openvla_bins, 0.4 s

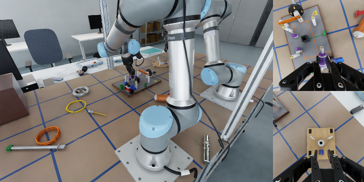R 315 -439 1451, -24 82 52, -3 -54 84, 35. L -35 -112 1008, 18 72 67, 41 56 -72, 24. Camera 579, -1 -84 -54

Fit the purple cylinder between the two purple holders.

128 128 128 128 128 128 100 136 107 198 130 117 92 0
